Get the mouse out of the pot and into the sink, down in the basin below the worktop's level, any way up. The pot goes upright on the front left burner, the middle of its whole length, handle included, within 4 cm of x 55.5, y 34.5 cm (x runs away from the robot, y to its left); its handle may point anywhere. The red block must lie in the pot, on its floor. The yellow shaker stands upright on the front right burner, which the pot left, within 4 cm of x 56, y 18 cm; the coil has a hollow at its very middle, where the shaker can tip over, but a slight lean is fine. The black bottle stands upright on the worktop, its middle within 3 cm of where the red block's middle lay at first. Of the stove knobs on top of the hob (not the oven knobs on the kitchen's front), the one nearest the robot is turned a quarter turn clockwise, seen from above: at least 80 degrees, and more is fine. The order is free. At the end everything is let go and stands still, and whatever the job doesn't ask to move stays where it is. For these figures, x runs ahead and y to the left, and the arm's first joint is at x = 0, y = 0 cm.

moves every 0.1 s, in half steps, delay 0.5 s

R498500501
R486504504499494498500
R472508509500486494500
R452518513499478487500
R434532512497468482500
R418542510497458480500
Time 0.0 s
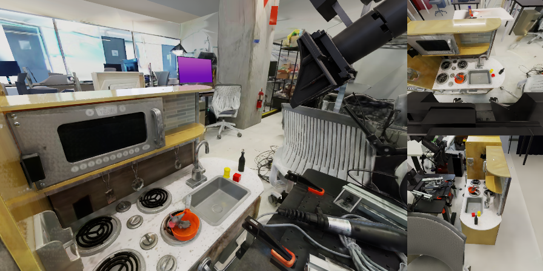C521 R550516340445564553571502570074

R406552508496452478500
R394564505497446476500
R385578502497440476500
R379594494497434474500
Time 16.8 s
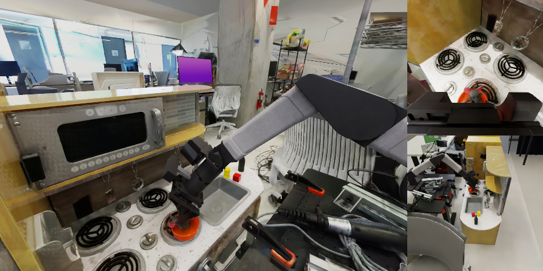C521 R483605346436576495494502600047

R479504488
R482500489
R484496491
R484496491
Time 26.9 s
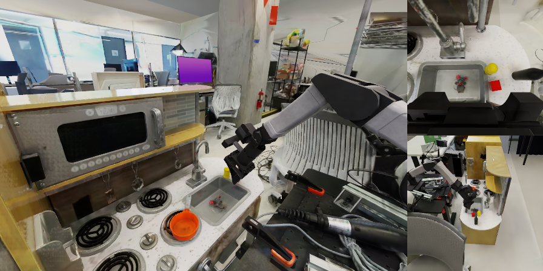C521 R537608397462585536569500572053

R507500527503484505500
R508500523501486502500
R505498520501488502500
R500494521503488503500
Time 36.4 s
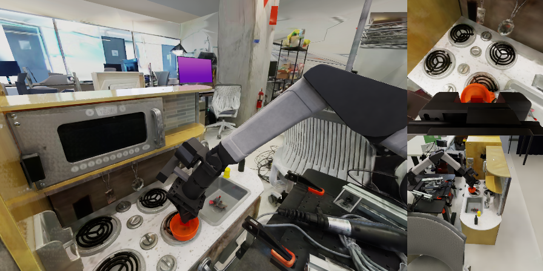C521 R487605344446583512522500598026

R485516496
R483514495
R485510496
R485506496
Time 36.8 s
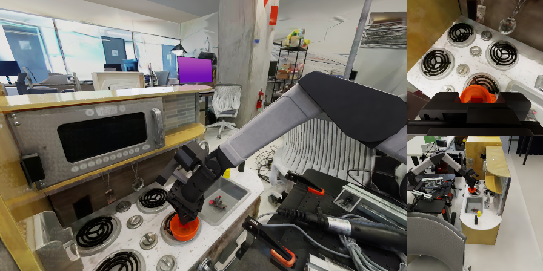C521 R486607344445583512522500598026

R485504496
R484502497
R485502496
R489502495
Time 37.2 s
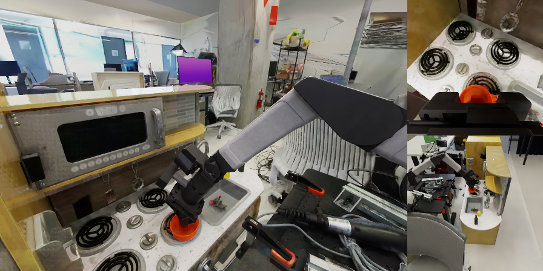C521 R486609344445583512522500598026

R493502496
hold
hold
hold
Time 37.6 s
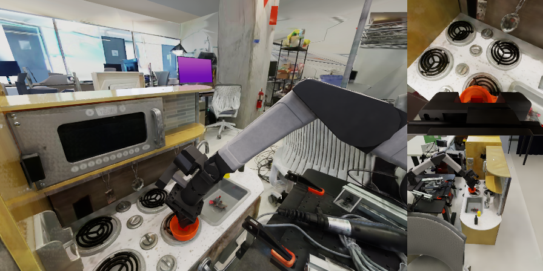C521 R485610344445582512522500598026

hold
hold
R501500502502500501521
R501500502500500500521
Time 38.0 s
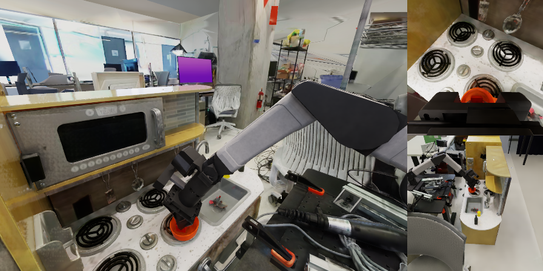C521 R484610343444582512521500598026

R504500501500500500515
R504502499
R504502499
R504502499
R504502499
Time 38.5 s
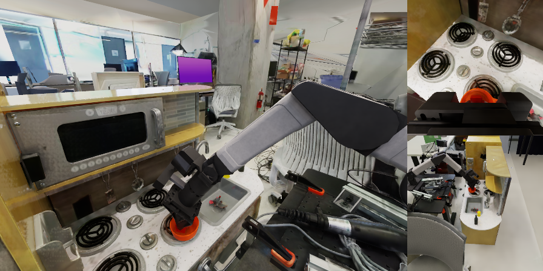C521 R483610343444582512521500598040

R494466505503500503500
R484430512505500510500
R482414511505500510500
R482396513507500512500
R479378521511494513500
R480374525511490513500
R490414526512476510505
R496450530512464508505
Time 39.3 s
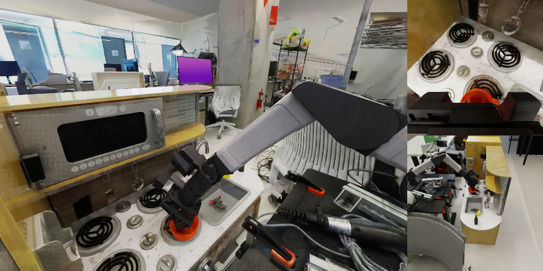C521 R483609344443581513521500598045

R503476540512454508507
R505486547514450508500
R501490548516444509506
R502500538517442507500
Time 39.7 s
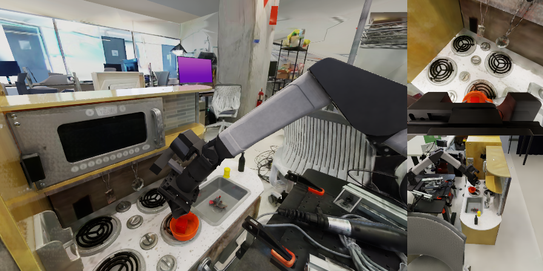C521 R481597345441579513519498598046

R501506534516440509506
R501504534516440509500
R499500539518440511507
R498498541517442513500
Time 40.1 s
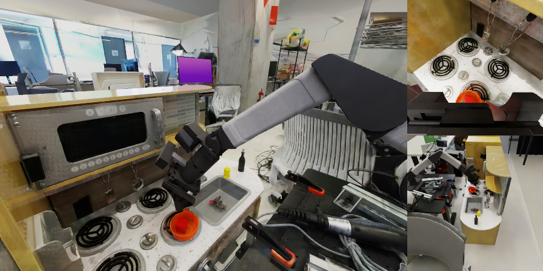C521 R482594350437578506501493600054

R495496532515454513500
R495496526513460512500
R494496521511464512500
R496498522509466511500
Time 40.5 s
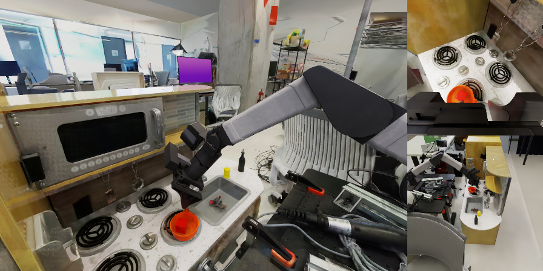C521 R484596355437578493475488596061

R499500525510468509505
R500500527510470509505
R499498525510474509500
R498496522507478510500
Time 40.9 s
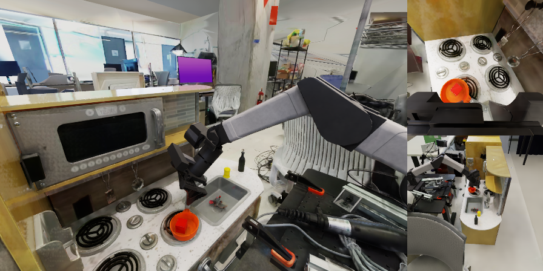C521 R484597360437576484456482588065

R499496518506480508500
R497496516504486507500
R498496514504490507500
R499496510502494507500
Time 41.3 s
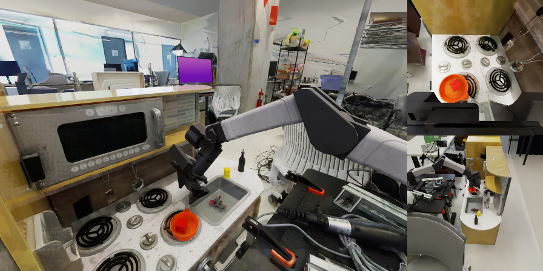C521 R485598362439576478444479580070

R502494509501496504500
R502496507
R502496509
R502496507
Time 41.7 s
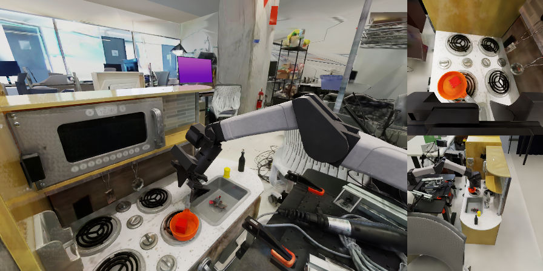C521 R484599364440576475439476575070

R503498505
hold
hold
hold
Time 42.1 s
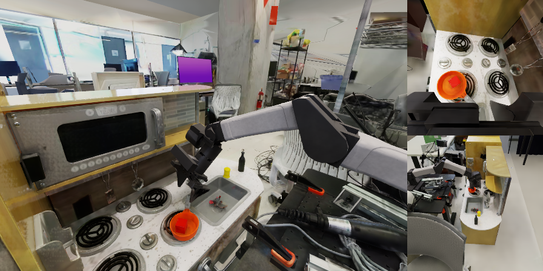C521 R484598364439575475438475574070

hold
R501498496
R501494496500502500500
R505524489
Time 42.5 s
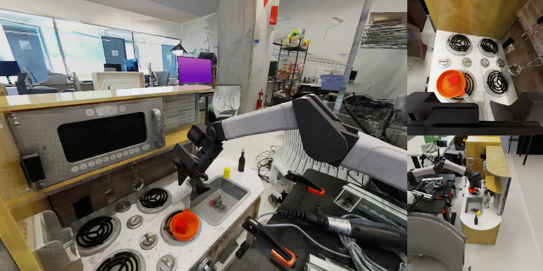C521 R484598365439575474438474574070

R511554482497502497500
R515554477494504492500
R503540488
R500548492499504498500
R500548494
R498536493499504498500
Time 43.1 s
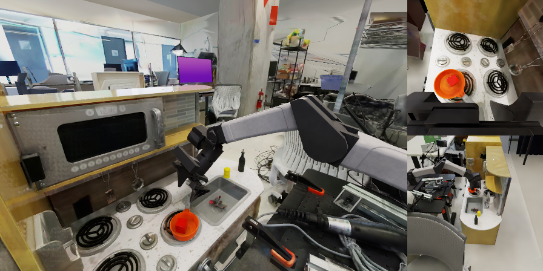C521 R485602365438574475438473574070

R497518495
R494502500
R494482498502500501500
R496468499504498501500
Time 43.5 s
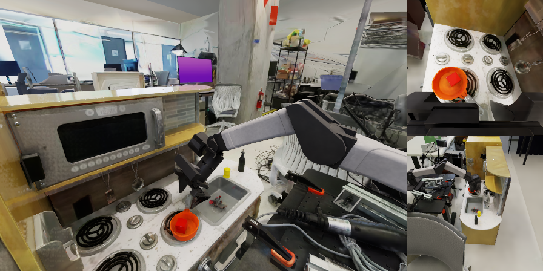C521 R485607365438574475438473574070

R502460499506492500494
R508452500508488500494
R516450501515480500491
R523448500517474499495
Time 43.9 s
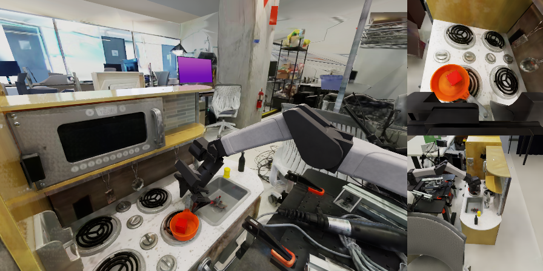C521 R485611364438574474438474574070

R529450500519470499489
R532456503521468500495
R530460503521470500491
R524462505519474499500
R514460508519480499500
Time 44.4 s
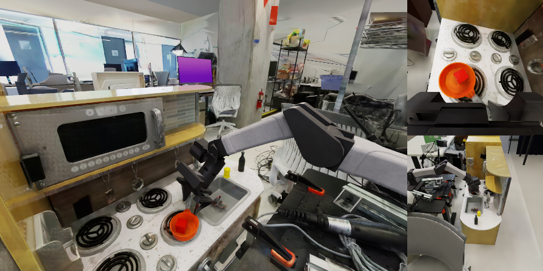C521 R489611361443577470432476569057

R507460510516486501500
R502472509512492501500
R498482506509496498500
R499486504507498498500
